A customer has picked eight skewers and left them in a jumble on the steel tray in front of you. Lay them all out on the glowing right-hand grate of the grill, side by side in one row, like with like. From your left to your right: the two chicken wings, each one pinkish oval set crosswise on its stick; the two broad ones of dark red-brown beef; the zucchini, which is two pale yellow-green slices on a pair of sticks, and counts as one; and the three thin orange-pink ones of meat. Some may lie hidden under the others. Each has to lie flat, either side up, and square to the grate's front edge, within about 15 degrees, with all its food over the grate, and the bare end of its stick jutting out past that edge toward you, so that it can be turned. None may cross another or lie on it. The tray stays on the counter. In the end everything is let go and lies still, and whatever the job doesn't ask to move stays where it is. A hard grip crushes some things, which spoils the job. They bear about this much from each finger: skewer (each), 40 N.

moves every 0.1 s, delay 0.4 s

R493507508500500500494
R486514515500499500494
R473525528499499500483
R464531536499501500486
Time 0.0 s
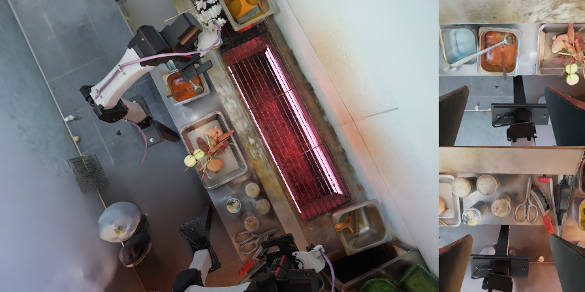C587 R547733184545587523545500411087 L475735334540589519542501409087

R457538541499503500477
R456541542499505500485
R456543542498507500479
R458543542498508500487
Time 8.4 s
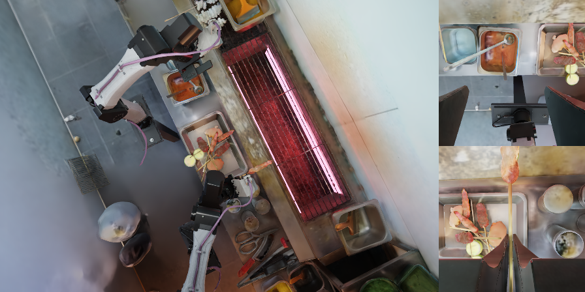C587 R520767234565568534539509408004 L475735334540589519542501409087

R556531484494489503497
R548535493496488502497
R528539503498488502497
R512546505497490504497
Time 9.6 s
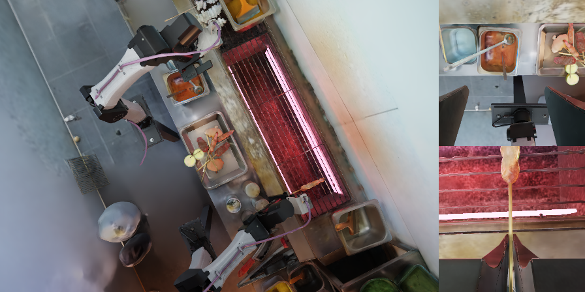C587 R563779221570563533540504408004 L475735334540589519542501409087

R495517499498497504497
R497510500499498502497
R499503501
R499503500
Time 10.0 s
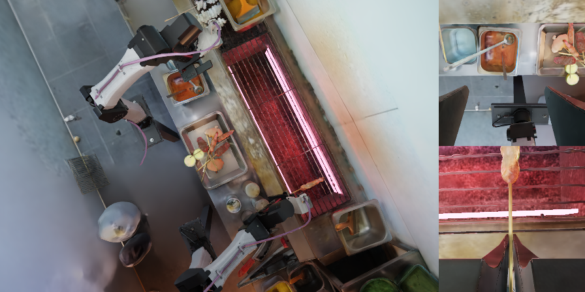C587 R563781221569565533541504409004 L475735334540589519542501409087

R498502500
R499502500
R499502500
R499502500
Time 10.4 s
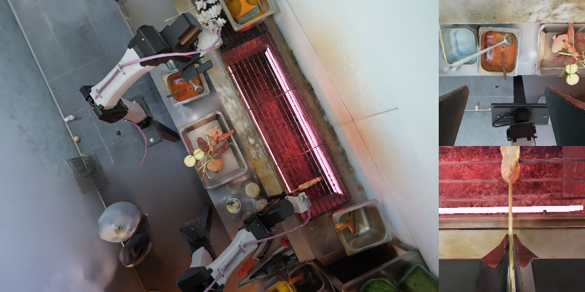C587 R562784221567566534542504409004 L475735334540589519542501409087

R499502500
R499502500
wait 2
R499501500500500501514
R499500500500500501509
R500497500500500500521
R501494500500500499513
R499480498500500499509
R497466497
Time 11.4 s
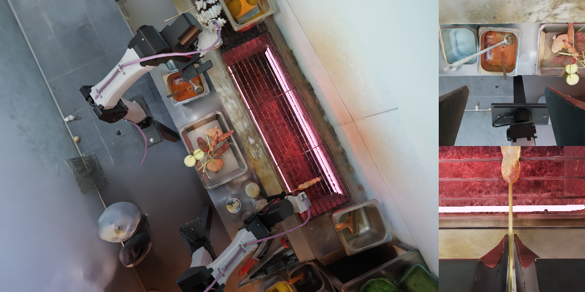C587 R561785221566567534543504410014 L475735334540589519542501409087

R485448501502494497500
R476431508505488494500
R461454525505482495500
R451484543503477496500
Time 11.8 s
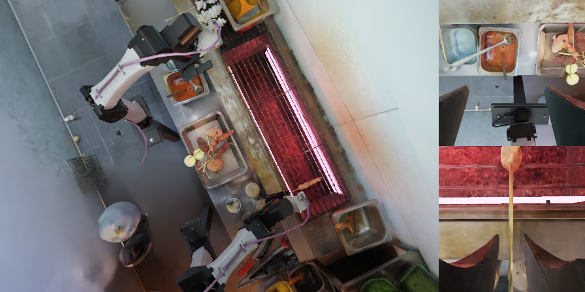C587 R557788218560574531543502410027 L475735334540589519542501409087

R440512550499472501500
R435528545495469504500
R437526542493463504500
R438525541492457504500
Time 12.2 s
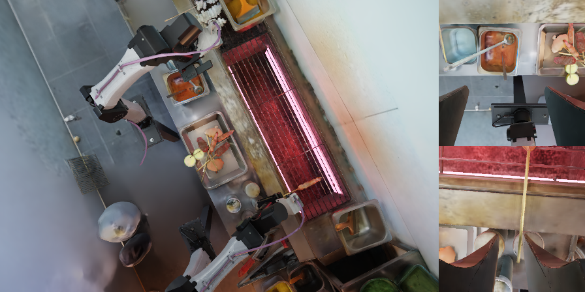C587 R546776223556572542557504418027 L475735334540589519542501409087

R441521536490452503500
R443516533490449503500
R449507533491447500500
R454499538495445498500
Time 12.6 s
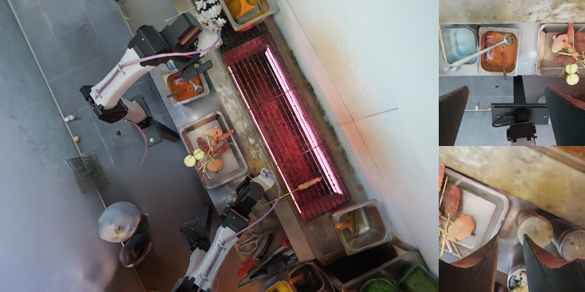C587 R524787237532579552583503445027 L475735334540589519542501409087

R455502537495445496500
R455507536495444495500
R463521531497453495500
R473533527500462495500
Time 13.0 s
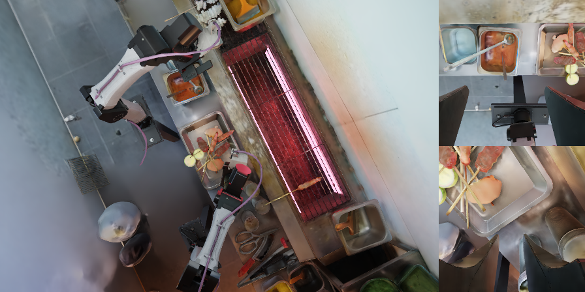C587 R505796243499590545600504494027 L475735334540589519542501409087

R487533519502477496500
R494527514504487497500
R498513508503494499500
R497505503501496500500
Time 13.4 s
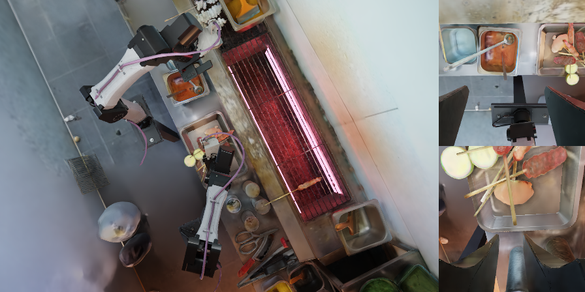C587 R492804250482593531592505538027 L475735334540589519542501409087

R497499503
R497497504
R497497504
R497497504
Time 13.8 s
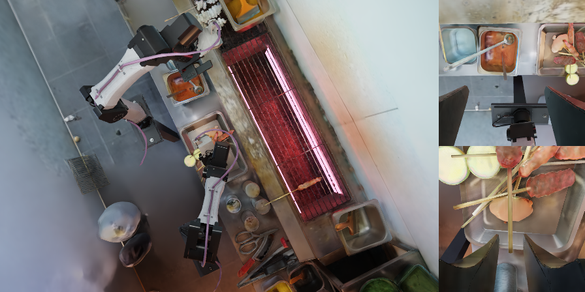C587 R491813253480593530586502550027 L475735334540589519542501409087

R497497504
R498497504
R499497504
R500498503
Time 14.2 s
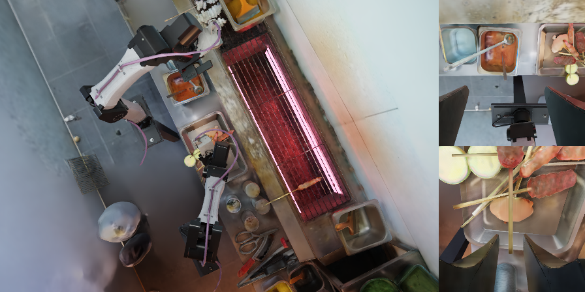C587 R491814253480593530586502552027 L475735334540589519542501409087

R500498503
R500498503
R500498503
R501498503
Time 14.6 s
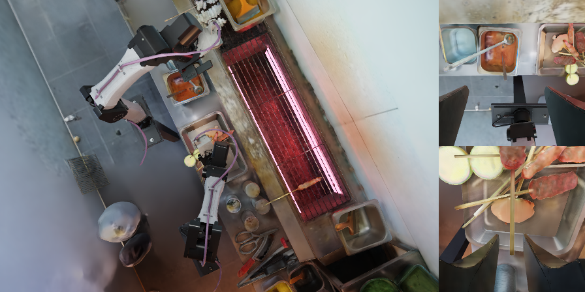C587 R490813253479593530585502553027 L475735334540589519542501409087

R501498503
R501498502
R501498502
R501498502
R501498502
R501498502
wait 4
R498510501
R497520504500501500500
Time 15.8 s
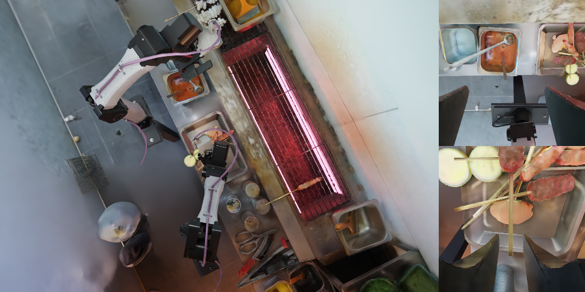C587 R490813254479593530585502553027 L475735334540589519542501409087

R496531500
R494540492495502501500
R495538486494502501500
R495535483493502501500
R496525483494502501500
R497518484494502501500
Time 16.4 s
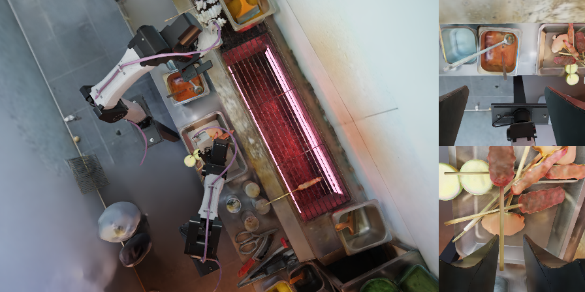C587 R490818259480591536585498553027 L475735334540589519542501409087

R497514484494502501500
R497513485495502501500
R497513485495501501500
R497513485495501501500
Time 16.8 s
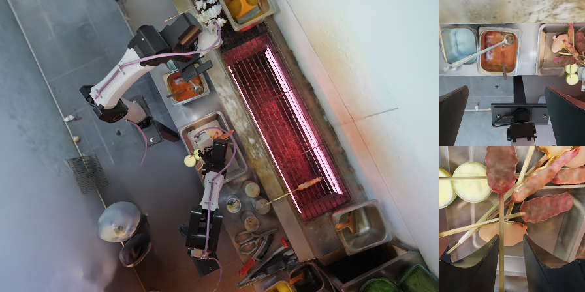C587 R490823259480591535585499553027 L475735334540589519542501409087

R498511488495501501500
R498506492497501500500
R499502496
R500501498
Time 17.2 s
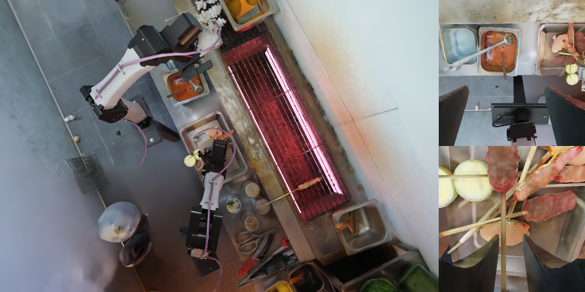C587 R489824257480592534585499552027 L475735334540589519542501409087

hold
hold
R501499500500500499493
R501498500500500500493
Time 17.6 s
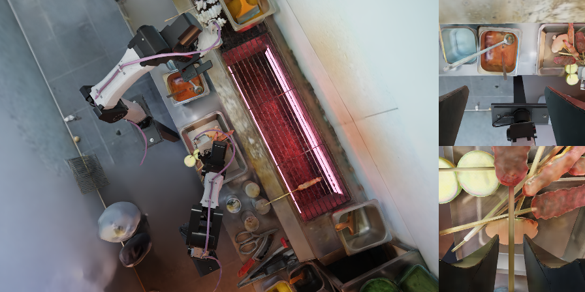C587 R489826255479593531586502552027 L475735334540589519542501409087

R500499500500500500486
R500499500500500500490
R500499501500500500484
R500498500500500500489
R500493501500500500495
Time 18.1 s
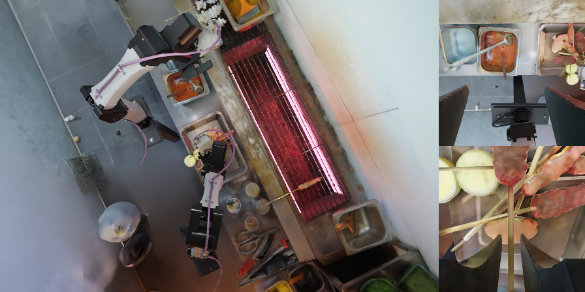C587 R489826255480593531586502551017 L475735334540589519542501409087

R500487501500500500495
R500472503501500500495
R501458505
R502441512505500499495
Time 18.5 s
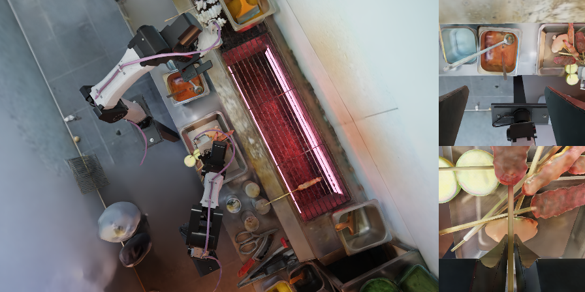C587 R489826255480593531586502551006 L475735334540589519542501409087

R503429518508500498495
R504430522510500498495
R503438521510500498495
R503460516508500499495
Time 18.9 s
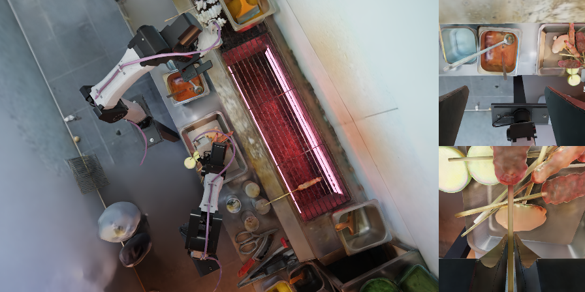C587 R488819249478595523586507551006 L475735334540589519542501409087

R502476513506500499495
R502485510505500499495
R502486511505500499495
R502486511506500499495
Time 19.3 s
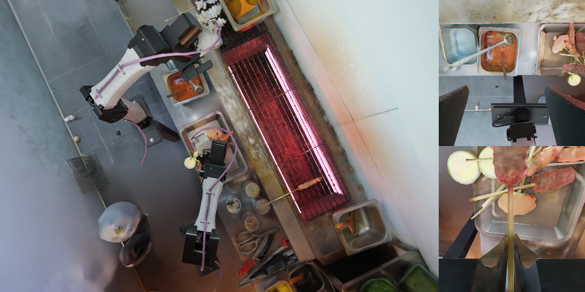C587 R489803253479594527586504551007 L475735334540589519542501409087

R501486511506500500495
R501487509505500500495
R501490508504500500495
R500494505
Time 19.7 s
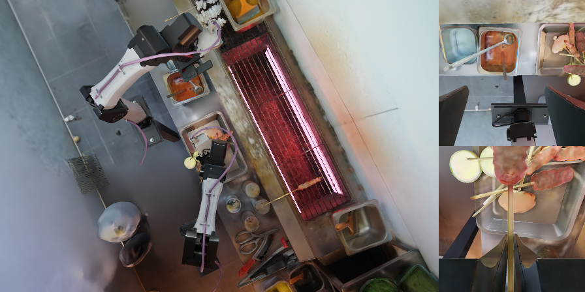C587 R489802253479594527586504551007 L475735334540589519542501409087

R500498501
hold
hold
R504489501502505501495
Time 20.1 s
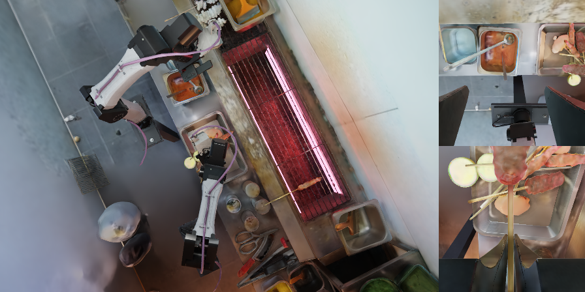C587 R489799255480593531586501551007 L475735334540589519542501409087

R507479502503510502495
R514459504505519503495 L501509490500499500493
R522445506507527503495 L501518481499499500493
R531438507509537503495 L501533464498497500482
R536439508510543503495 L500541453498495499486
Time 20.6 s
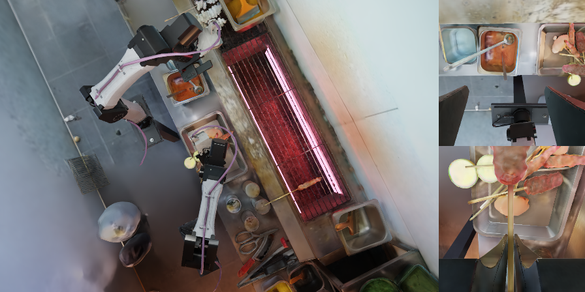C587 R489798255480593532587501550007 L475735334540589519542501409087

R541454506510547502495 L498549443498493499477
R544469506509549501495 L498552442497491500484
R547486506508551500495 L497554442496488500479
R551494507509552498495 L498555443496486500487
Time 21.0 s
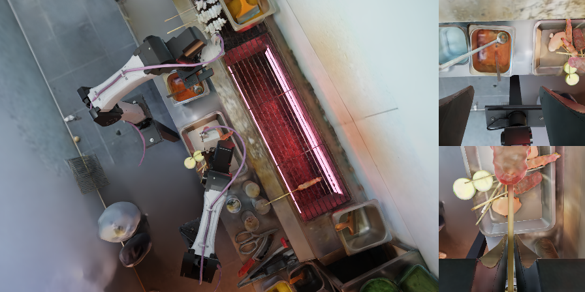C587 R496776259490587548598500521006 L477746324540590517539500408067

R554502506509553496495 L496554442496484500484
R555509503507553495495 L496552442495482499491
R556519500505553494495 L495550441494480498491
R558527500503554493495 L494549440493478498495
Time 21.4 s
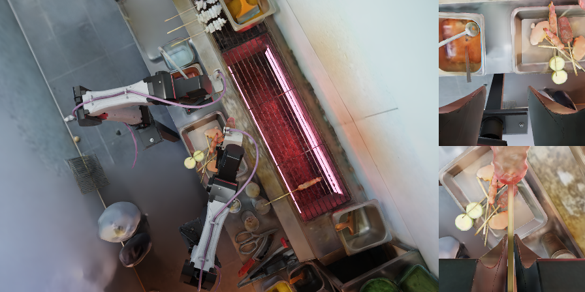C587 R507767263510581558598501481006 L477763305539591514539498408043

R557535500502549493495 L493550438492477499500
R555537501503545491495 L492550438491476499500
R543538499502531492495 L492550440490477499500
R531539497500520494495 L493550442491477499500
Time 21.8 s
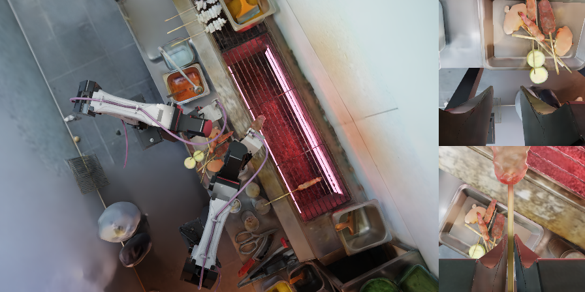C587 R520765267541572555578503438006 L475781283537592512546494411029

R520536492497512496495 L496554457493481499500
R513540486493508498495 L500558470496484499500
R509535485492506499495 L501549488499488500500
R509529485492505499495 L501539497501492500500
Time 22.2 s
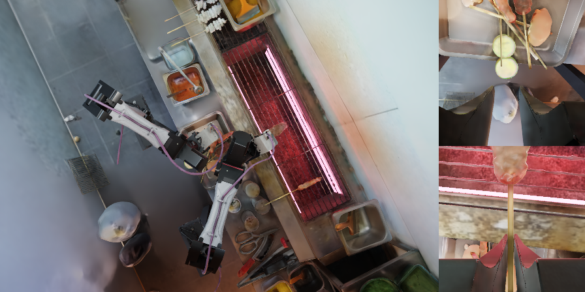C587 R533774271562567541551504414007 L473798260535593509557486419027

R509523487493505499495 L501521501501495499500
R509522487493505499495 L499510503502497499500
R508522487493505499495 L499504503
R508522487493505499495 L499503502
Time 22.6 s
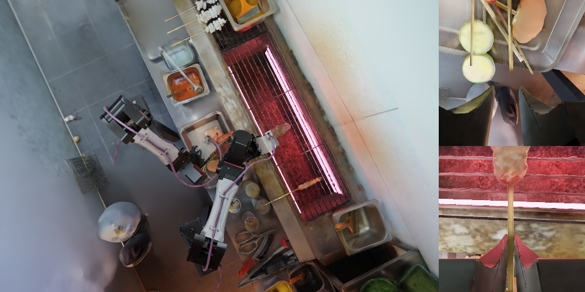C587 R534779271565565539547505412007 L474817249535593508568481429027

R506520488494504499495 L499503502
R504512492496502499495 L499503502
R502504497 L499503503
R501503498 L500502502
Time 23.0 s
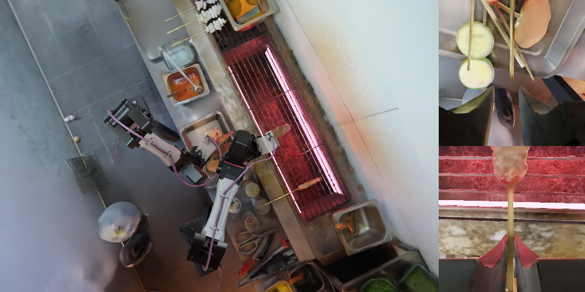C587 R536782270566566536545503411007 L474818249535593509569481430027

R500503498
R500502499
R500502499
R500502499
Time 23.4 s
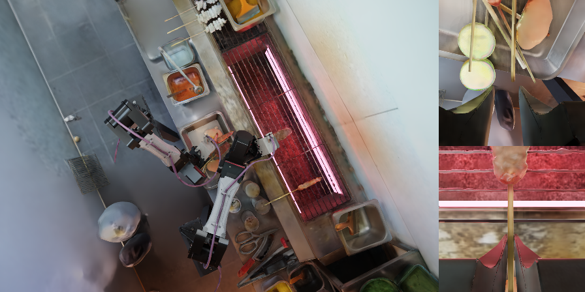C587 R537784268568566533543500410007 L473819249535593510569481430027

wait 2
R499501500499500500514 L502510494499501501500
R499500500499500500510 L504521489
R499499500500500500519 L503530489
R500495501500500500510 L503532488500502501500
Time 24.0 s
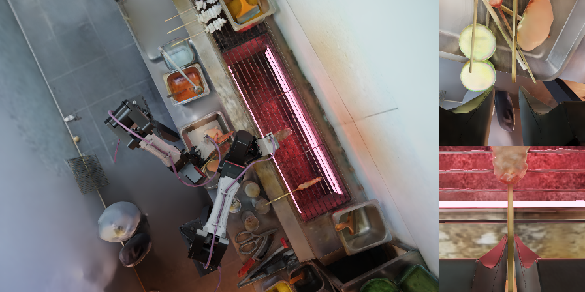C587 R537784268568566532543500410006 L474819249535593511569481431027

R500495501501500500507 L504526490
R500494502 L504521493
R499494504 L504510495
R499493504 L503503495
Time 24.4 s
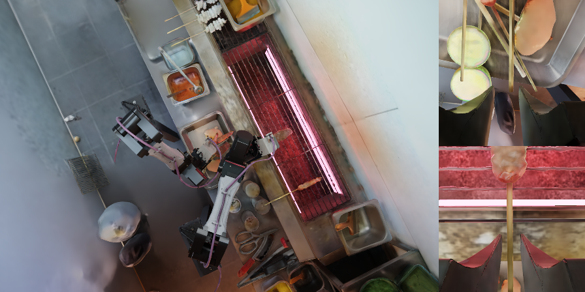C587 R537785267567567531543499410027 L475829246535593510569481430027

R499494504 L504498494
R499494504 L504498494
R499494503 L504498494
R499494503 L504498494
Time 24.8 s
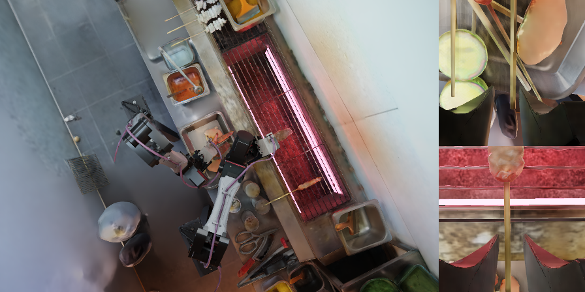C587 R537786267567567531543498410027 L475834246535593511568483429027

R499494503 L504498494
R500494503 L504497495
R500494503 L503498496
R500494503 L501499498
R500495502 L501499498
R500496501
R500497501
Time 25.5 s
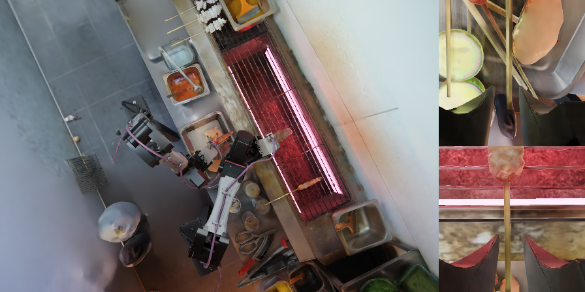C587 R537785267567567531543498410027 L476834245535593510568482429027

R500497501
R500497501
R500498500
hold
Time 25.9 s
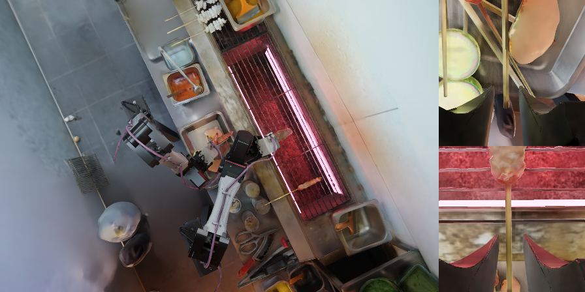C587 R537785267567567531543499410027 L476834244535593509568481429027

hold
hold
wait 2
R497488499 L500500501500500501491
R495475498 L500499501500500501491
